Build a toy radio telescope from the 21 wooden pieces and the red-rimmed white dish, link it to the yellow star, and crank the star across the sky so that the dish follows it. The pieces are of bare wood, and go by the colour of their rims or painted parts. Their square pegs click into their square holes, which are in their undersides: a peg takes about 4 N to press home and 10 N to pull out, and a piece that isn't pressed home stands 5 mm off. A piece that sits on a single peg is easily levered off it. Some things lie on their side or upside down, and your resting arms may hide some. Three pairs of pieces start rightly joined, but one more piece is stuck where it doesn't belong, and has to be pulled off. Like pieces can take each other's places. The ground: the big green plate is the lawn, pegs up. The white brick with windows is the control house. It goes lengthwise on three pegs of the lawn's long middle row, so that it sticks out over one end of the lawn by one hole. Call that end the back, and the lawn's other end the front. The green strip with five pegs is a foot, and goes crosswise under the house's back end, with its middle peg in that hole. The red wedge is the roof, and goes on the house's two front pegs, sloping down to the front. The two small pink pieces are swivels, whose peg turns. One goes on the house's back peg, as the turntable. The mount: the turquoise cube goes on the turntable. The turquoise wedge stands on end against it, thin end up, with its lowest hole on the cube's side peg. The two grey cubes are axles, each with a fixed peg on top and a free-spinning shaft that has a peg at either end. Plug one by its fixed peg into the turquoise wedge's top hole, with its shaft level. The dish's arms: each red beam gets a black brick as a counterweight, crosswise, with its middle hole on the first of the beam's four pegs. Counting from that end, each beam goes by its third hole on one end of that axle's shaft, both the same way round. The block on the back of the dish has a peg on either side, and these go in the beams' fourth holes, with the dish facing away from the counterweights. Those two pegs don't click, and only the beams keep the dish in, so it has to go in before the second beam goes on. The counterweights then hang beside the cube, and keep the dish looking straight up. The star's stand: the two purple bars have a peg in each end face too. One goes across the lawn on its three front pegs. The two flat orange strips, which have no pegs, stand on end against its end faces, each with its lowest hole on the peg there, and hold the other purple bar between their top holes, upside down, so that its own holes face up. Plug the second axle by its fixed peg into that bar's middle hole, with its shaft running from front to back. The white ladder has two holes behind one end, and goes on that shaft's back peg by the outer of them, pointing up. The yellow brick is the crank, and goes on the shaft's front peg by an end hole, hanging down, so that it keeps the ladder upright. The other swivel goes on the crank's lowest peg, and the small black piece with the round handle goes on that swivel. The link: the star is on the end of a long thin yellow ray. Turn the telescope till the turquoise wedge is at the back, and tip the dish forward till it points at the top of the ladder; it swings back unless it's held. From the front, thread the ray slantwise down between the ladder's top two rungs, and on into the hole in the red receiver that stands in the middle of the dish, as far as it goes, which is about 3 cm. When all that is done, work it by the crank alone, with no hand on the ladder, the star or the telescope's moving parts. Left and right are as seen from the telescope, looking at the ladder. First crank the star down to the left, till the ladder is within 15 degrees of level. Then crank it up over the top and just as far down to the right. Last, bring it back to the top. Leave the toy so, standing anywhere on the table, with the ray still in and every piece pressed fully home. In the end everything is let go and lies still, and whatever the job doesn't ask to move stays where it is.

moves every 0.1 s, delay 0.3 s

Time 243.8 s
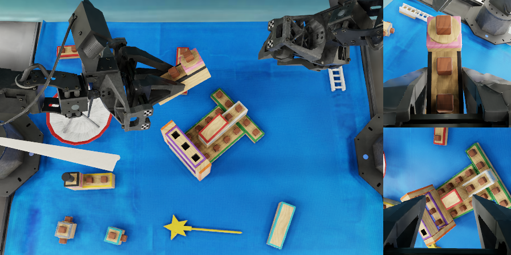C572 R531637327447582522585553503044 L492619313592532524531479407031

L495481524520511495490
L493483523520510495490
L493494525520511497490
L494504527519511499490
L500520522510508502490
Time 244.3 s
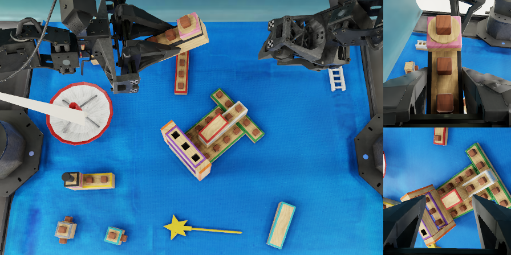C572 R531637327447582522585553503044 L489613327597520515513511402031

L506532516503505505490
L510536510499504506490
L510537507497504507490
L509537507495502507490
L509537506495501507490
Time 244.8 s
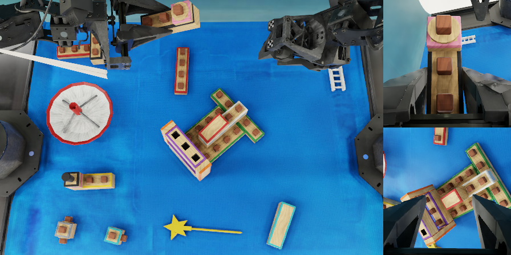C572 R531637327447582522585553503044 L488623336597524509503525403031

L509539503494501507490
L508540502494501507490
L507538501493501507490
L506538501493501507490
L505538500493500507490
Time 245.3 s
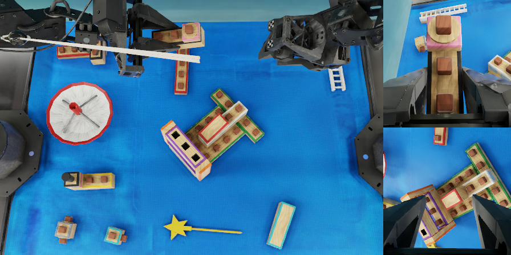C572 R531637327447582522585553503044 L490641338593537506499518402031

L504538499493500507490
L502538498493500507490
L502539497493500507490
L501538497493500507490
L502523497495500504490
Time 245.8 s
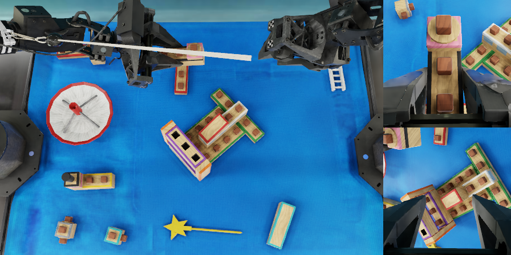C572 R531637327447582522585553503044 L491659339587549502497510401031

L502519497496500502490
L502519497497500502490
L501519497497500502490
L502516496497501502490
L502512497
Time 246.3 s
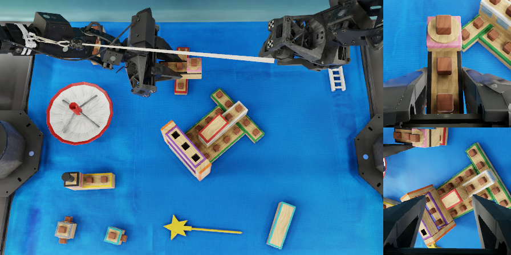C572 R531637327447582522585553503044 L490673338582557499497502400031

L503509497
L504507498
L504506498
L504506498
L504506498
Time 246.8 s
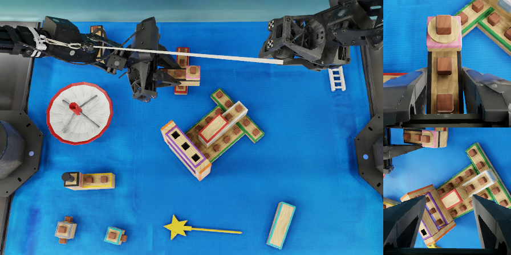C572 R531637327447582522585553503044 L489678338581559498496501400031

L504506498
L504503498
L504499498
L504497498
L504498498
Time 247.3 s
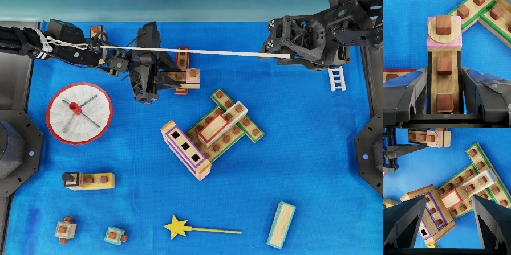C572 R531637327447582522585553503044 L489681338581559498497501400031

L504498498
L503498498
L503498498
L503498498
L502498498
L502499499
